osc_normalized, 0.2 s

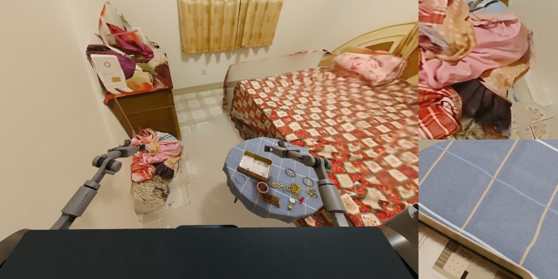R 609 -417 184, 74 3 -67, 2 -100 -2, 81. L 612 440 195, 75 0 -66, 1 -100 1, 81. Base. Camera 60 -1 911, 64 -1 -76, -1 -100 1

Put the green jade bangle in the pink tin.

[0.000, 0.000, 0.000, 0.000, 0.000, 0.000, -1.00, 0.000, 0.000, 0.000, 0.000, 0.000, 0.000, -1.00, 0.013, 0.013, 0.009]
